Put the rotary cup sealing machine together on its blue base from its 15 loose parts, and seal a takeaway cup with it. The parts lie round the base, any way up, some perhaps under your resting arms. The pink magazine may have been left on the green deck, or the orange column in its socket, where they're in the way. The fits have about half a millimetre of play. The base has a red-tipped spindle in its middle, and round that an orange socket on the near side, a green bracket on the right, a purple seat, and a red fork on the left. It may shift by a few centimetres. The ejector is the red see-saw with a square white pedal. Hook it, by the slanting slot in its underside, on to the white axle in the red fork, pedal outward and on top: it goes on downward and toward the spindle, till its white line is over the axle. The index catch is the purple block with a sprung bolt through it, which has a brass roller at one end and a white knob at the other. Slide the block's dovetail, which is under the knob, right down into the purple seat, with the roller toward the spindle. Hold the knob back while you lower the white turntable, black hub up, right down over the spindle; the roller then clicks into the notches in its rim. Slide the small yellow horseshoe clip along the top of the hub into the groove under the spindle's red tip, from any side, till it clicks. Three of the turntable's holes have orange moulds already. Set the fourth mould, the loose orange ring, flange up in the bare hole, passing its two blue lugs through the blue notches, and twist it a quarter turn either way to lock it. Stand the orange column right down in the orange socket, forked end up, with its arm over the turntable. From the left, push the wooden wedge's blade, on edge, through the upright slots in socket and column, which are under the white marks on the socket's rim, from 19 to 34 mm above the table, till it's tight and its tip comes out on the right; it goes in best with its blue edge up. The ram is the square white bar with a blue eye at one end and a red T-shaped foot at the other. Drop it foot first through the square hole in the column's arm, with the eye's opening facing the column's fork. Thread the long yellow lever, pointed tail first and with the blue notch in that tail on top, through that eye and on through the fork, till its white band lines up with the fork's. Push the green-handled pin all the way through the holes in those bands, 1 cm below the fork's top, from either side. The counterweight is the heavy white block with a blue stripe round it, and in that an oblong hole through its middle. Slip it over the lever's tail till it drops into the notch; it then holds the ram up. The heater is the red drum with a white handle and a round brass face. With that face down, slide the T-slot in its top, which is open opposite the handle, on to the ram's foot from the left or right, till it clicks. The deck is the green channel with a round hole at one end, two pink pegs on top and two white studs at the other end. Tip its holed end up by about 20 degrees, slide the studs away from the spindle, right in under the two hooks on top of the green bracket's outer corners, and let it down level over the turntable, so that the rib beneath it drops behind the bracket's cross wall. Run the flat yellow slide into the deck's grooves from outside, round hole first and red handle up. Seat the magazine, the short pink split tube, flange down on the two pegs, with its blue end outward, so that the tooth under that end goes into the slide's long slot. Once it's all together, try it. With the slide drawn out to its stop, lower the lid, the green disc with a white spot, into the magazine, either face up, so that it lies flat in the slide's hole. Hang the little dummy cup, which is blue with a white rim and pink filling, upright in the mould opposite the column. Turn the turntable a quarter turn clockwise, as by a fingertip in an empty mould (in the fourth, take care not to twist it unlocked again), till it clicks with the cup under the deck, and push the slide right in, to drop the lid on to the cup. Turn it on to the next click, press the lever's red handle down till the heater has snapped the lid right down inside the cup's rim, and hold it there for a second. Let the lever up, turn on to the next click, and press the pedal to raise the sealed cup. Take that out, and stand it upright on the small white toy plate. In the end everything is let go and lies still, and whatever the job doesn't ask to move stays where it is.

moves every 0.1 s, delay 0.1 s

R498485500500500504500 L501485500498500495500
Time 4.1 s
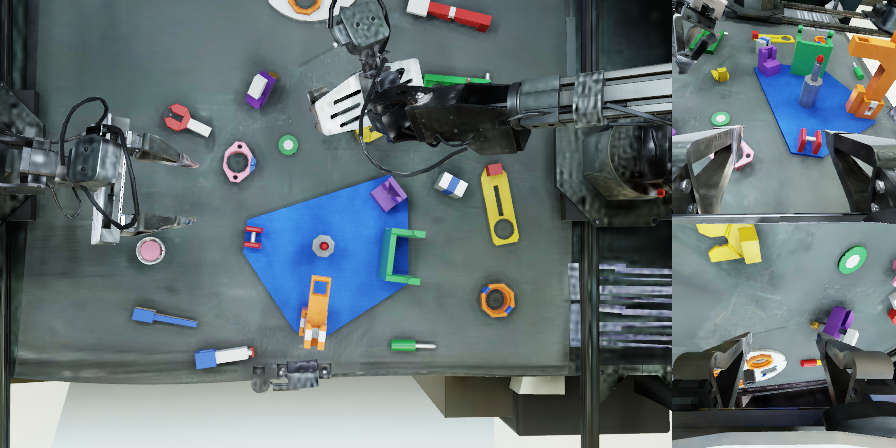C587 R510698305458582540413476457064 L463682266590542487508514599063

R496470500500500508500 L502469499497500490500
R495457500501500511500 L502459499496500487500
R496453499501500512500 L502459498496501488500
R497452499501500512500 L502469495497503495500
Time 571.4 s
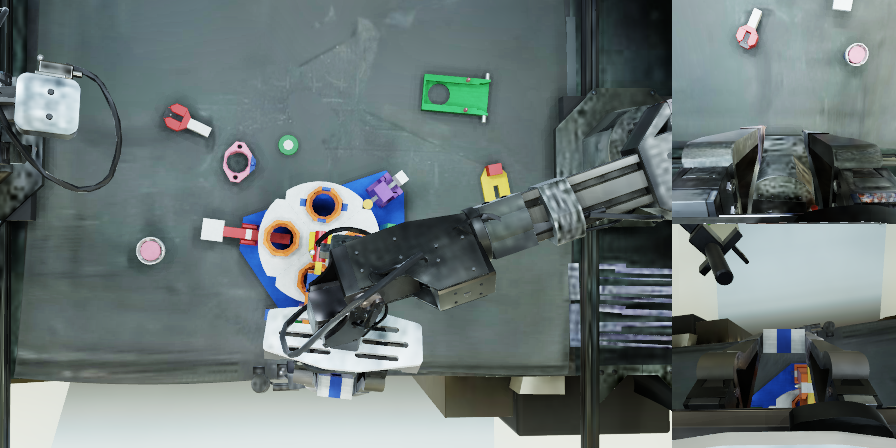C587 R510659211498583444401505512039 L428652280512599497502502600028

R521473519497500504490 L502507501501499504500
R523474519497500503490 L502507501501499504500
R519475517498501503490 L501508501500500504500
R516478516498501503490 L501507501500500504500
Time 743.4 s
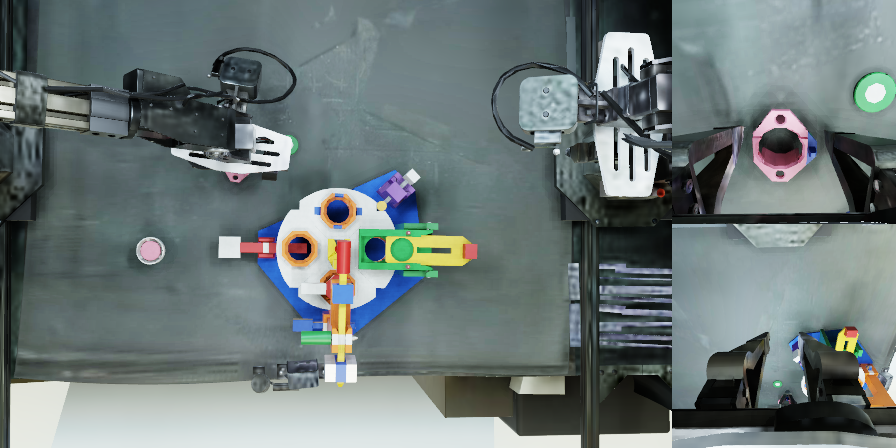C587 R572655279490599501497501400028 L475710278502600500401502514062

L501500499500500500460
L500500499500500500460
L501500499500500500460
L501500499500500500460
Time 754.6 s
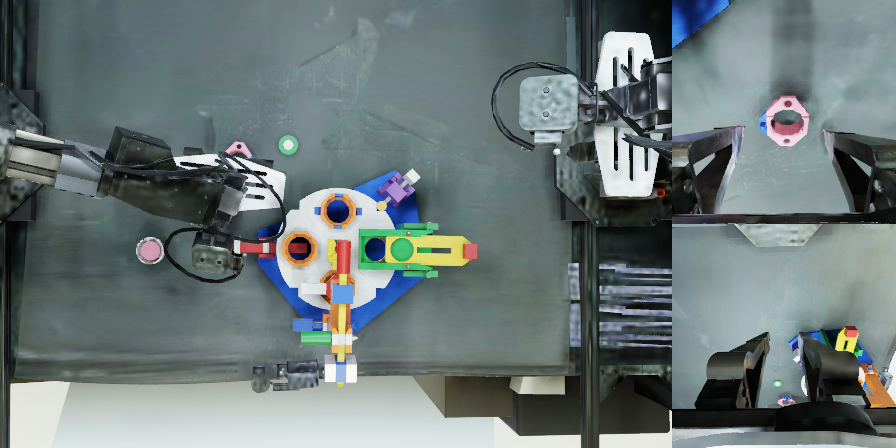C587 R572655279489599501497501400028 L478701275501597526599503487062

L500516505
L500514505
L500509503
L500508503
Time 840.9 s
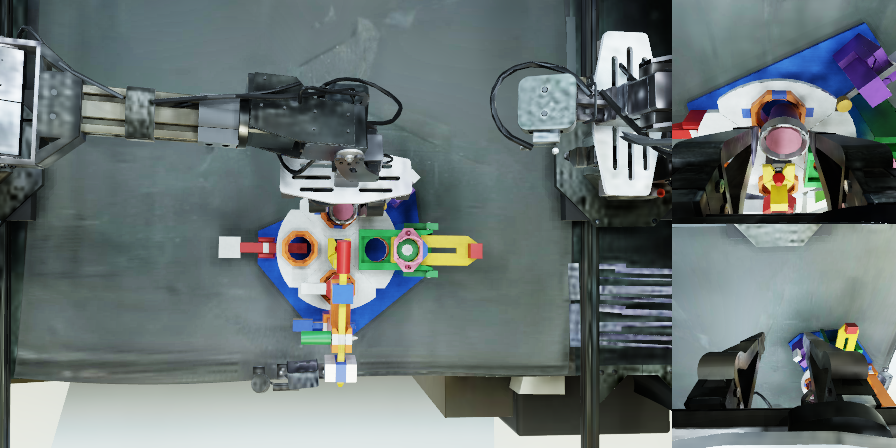C587 R572655279490599501498501400038 L511687260505596474400506501037

L495520500501500505490
L495520500501500505490
L495520500501501505490
L495520500501501505490
L495520500501500504490
L495520500501500504490
L494520500501500505490
L495520500501501505490
L494520500501501505490
L495520500501500505490
L495519500501500504490
L496514500501500504490
L496509500501501503490
L497503500500501502490
L499498500500500501490
L498492499
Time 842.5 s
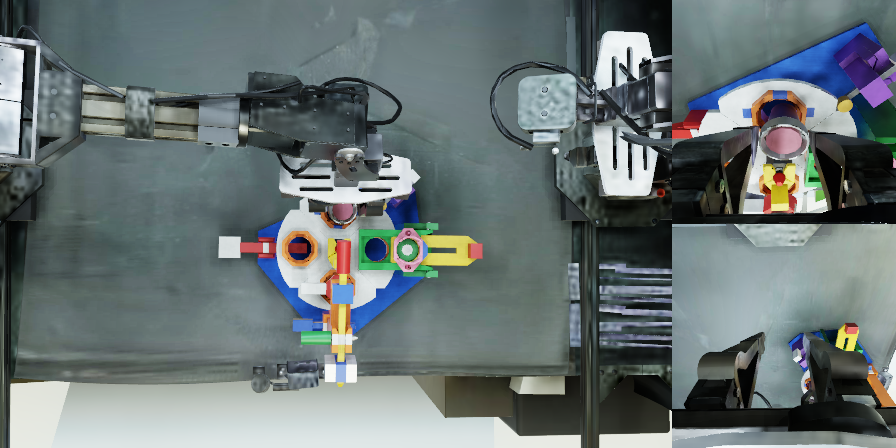C587 R572655279490599501498501400038 L511687260504596474400505501037

L499486498
L498480496501500501490
L497474493501500501490
L496479493
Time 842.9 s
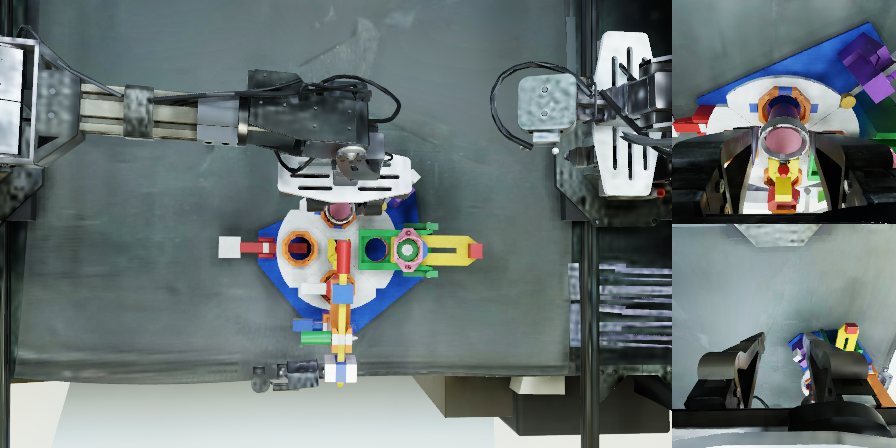C587 R572655279490599501498501400038 L510682260502597474400502501037

L497485494500501501490
L499494496
L500499497
L501504499
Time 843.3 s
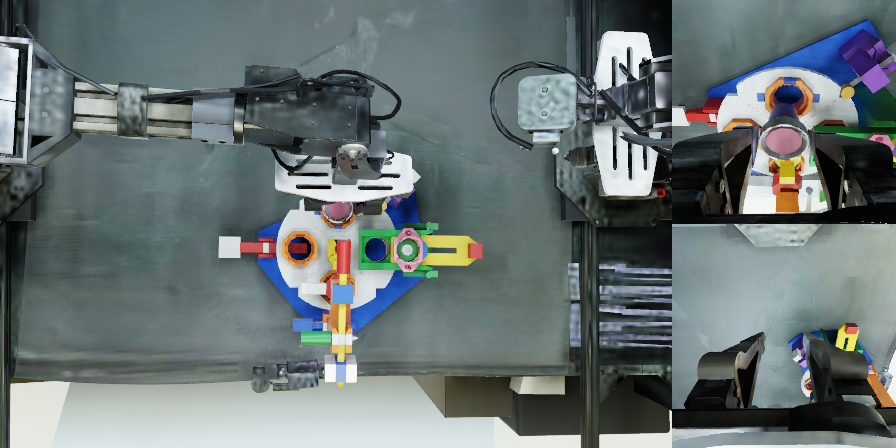C587 R572655279490599501498501400038 L509679260501597475400501501037

L501505498
L500505499
L499505499
L498505498
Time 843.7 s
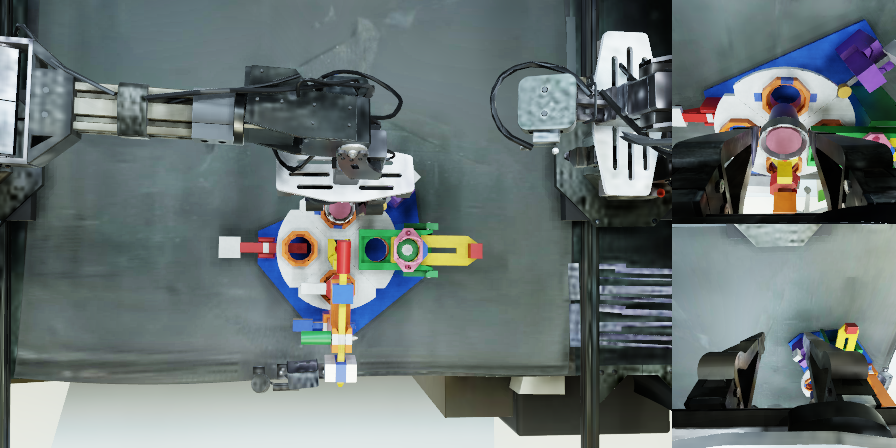C587 R572655279490599501498501400038 L510679260502597475400502501037

L498505498
L498505498
L498505498
L498505499
L498505498
L498505498
L498505498
L498505499
L499504498
L500503498
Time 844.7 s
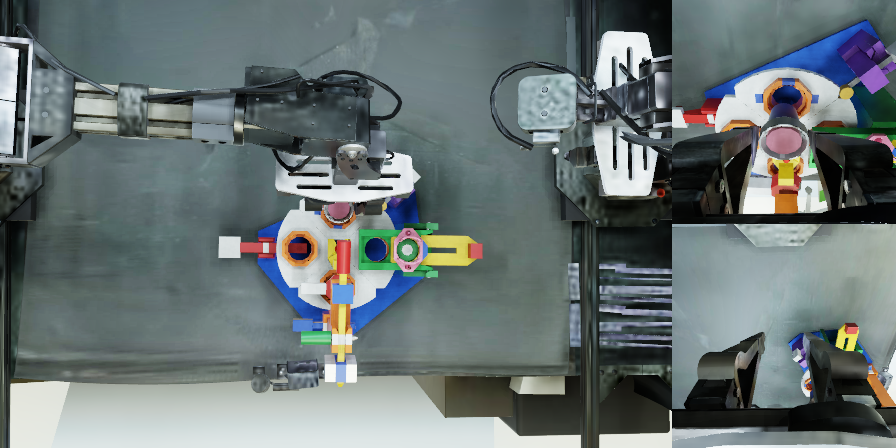C587 R572655279490599501498501400038 L509680260501597475400502501037

L500503499
L500503498
L500502499
L500502499
L500502499
L500502499
L500502499
hold
L500501498
hold
hold
L500501498
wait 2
L500502500
L500502500
L500504500
L500505500
L499506500
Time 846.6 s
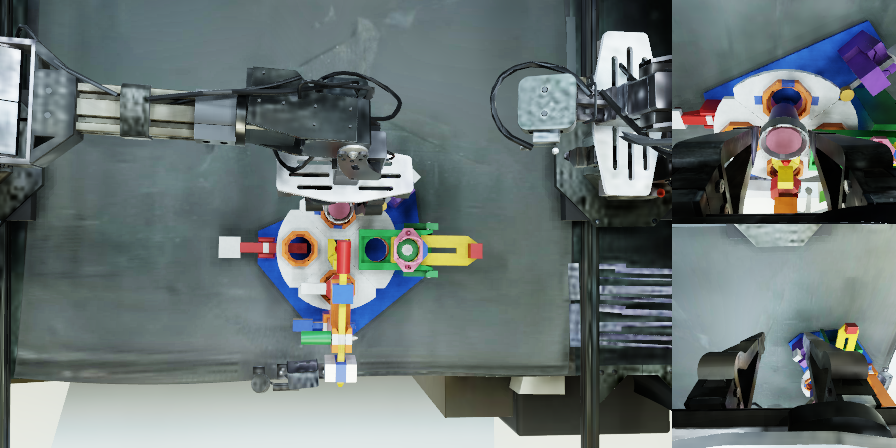C587 R572655279490599501498501400038 L509681260501597475400502501037

L499506500
L499507500
L500506500
L499507500
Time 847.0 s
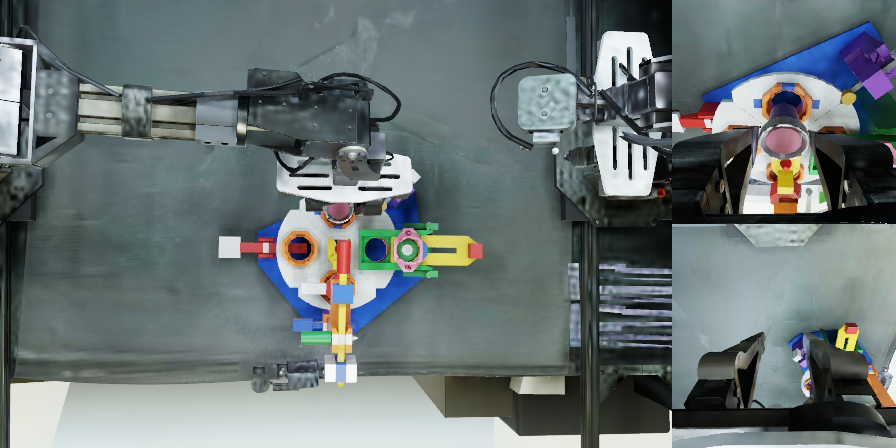C587 R572655279490599501498501400038 L509683260501597475400502501037

L499506500
L499508500
L499510500
L500511500
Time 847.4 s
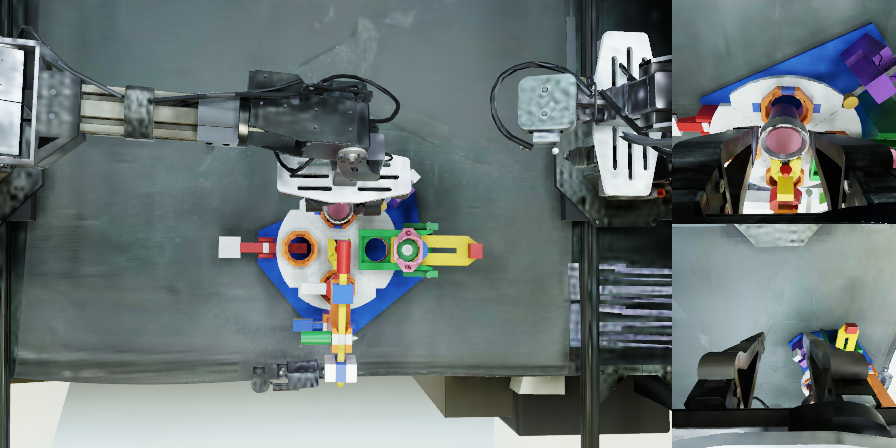C587 R572655279490599501498501400038 L509685260501597475400502501037

L500511500
L499510500
L499510500
L499510500
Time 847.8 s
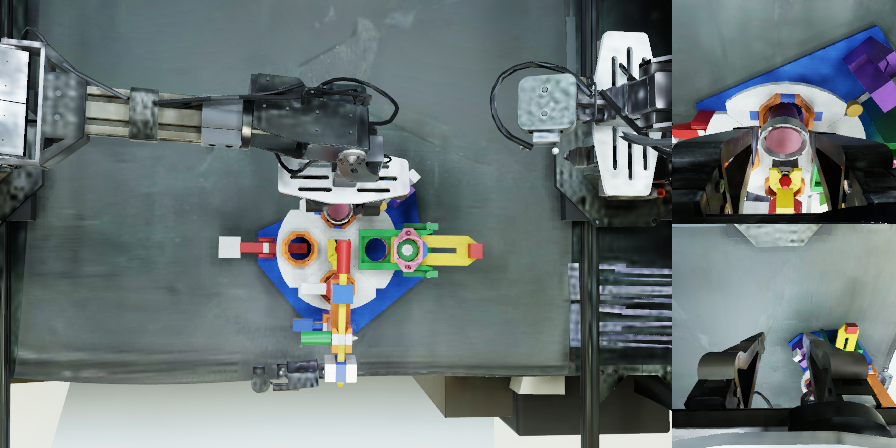C587 R572655279490599501498501400038 L510688260501597475400502501037

L500510500
L499507500
L499505499
L499503500
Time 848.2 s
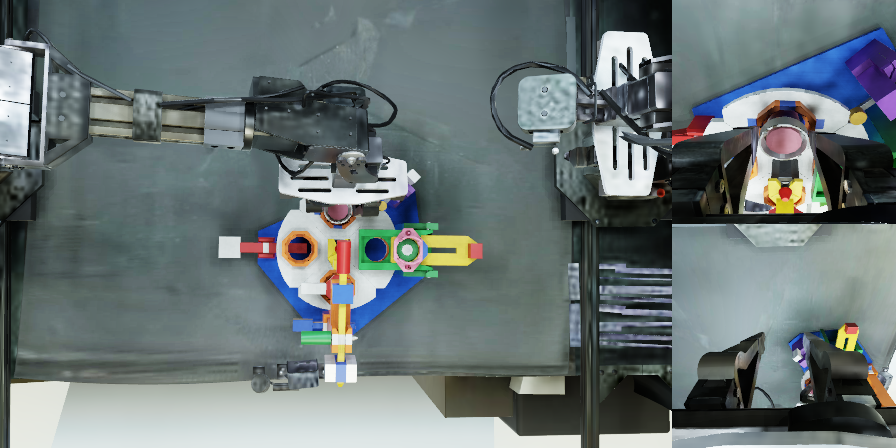C587 R572655279490599501498501400038 L510690260501597475400502501037

L499502500
L499502500
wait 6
L499501500500500500514
L499500500500500500511
L500500500500500500509
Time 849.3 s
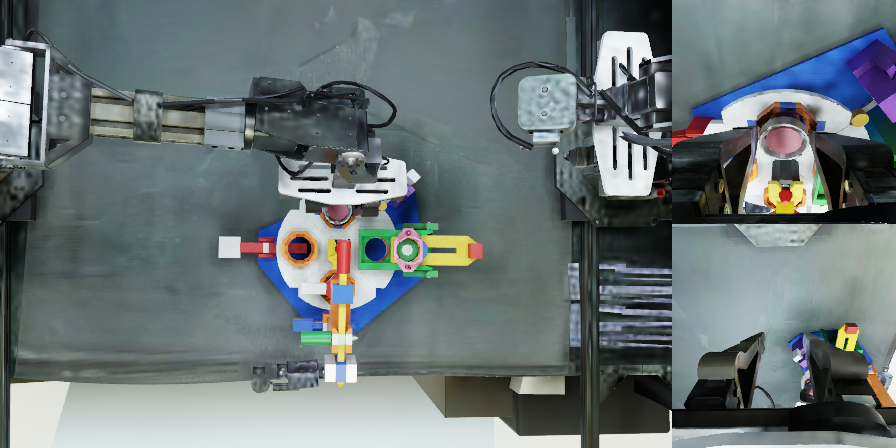C587 R572655279490599501498501400038 L509691260501597474400501501042

hold
hold
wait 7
L500484504
L500468507
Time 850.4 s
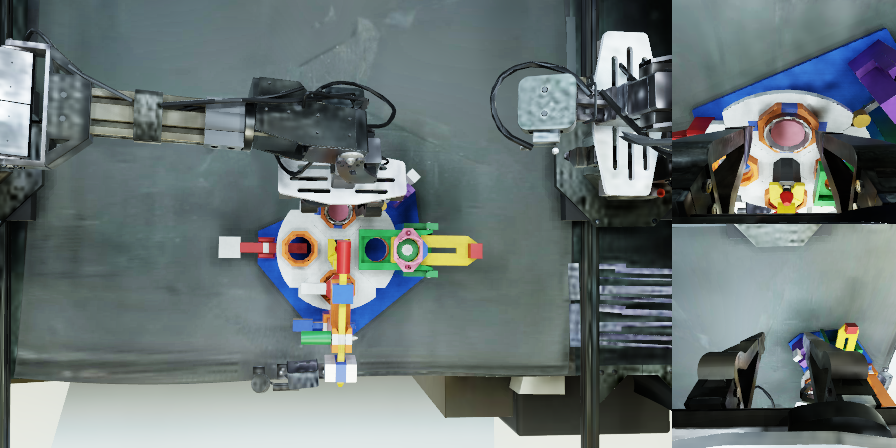C587 R572655279490599501498501400038 L509691260500597474400501501047

L495458502501496497491
L491452498501491494491
L480454488501486490473
L470461478501484489478
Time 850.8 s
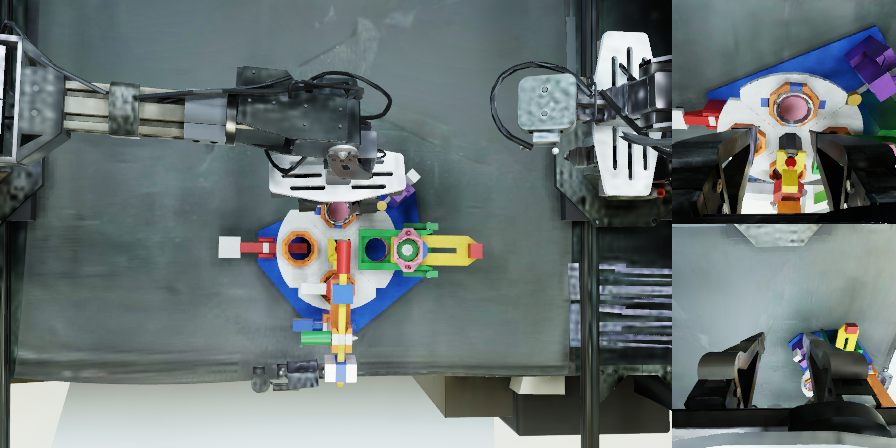C587 R572655279490599501498501400038 L507680260504597475400503495034

L468475472500485489471
L469487474500486490481
L480507483500490494494
L491518490500494496500
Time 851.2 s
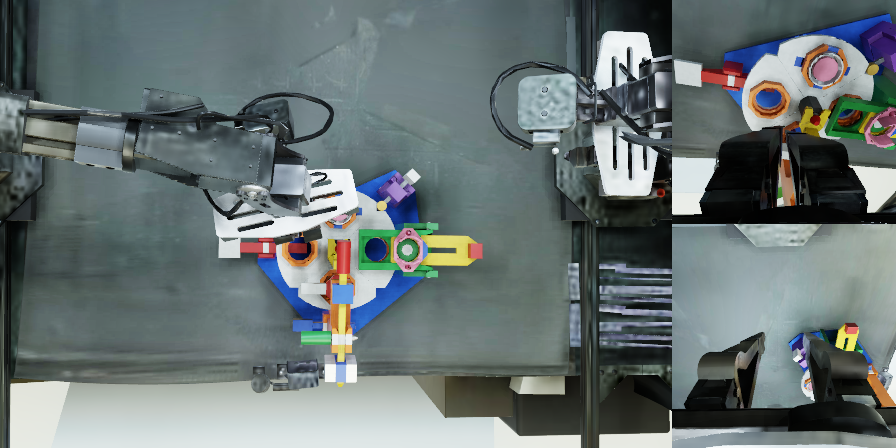C587 R572655279490599501498501400038 L497673250519596478404514478000

L497521494500497498500
L500518497
L500517497
L500517498
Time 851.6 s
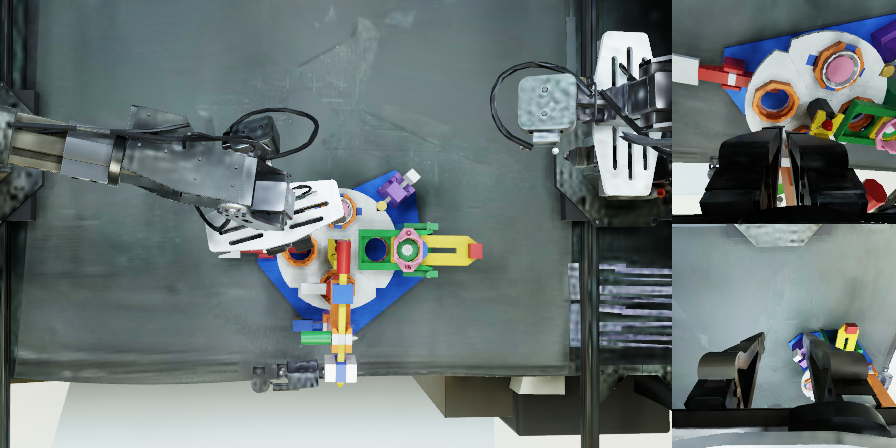C587 R572655279490599501498501400038 L496679248524595478405518474000

L500517498
L499515498
L499514497
L499514498
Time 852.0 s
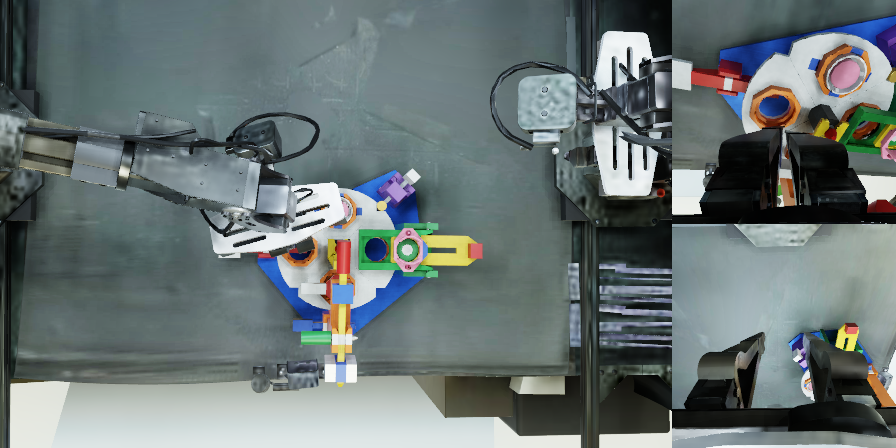C587 R572655279490599501498501400038 L497683248524595479405518474000

L499514498
L498514498
L498510498
L498507498
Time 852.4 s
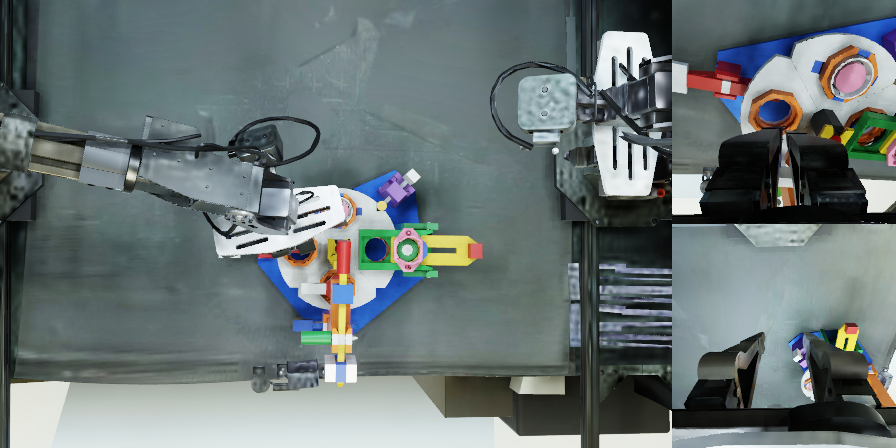C587 R572655279490599501498501400038 L497685247524595479405518473000

L497506499
L498505500
L498505500
L498505500
L498505500
L498505499
L498505500
L498505500
L498503500
